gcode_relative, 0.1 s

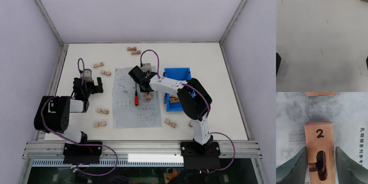R 350 -40 43, 59 -10 -80, 2 -99 13, 29. L 379 286 47, 92 -6 -38, -5 -100 4, 87. Camera -173 1 948, 48 2 -88, 1 -100 -2

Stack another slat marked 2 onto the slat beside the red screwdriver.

T1 G91 G1 X-0.4 Y-0.5 Z-2.5 A-0.2 B0.4 C0.2 S0.0
